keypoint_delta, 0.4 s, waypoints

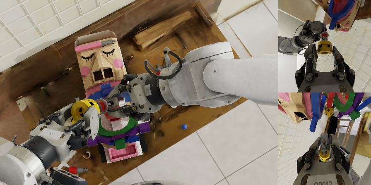R -56 765 181, -75 66 -5, 28 25 -93, 22. L -105 696 146, 51 53 68, -86 36 36, 50. Camera 1114, 0 97 26, 100 0 0

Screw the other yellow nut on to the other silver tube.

R500500500504504487496496513 L502502502513494495486504506
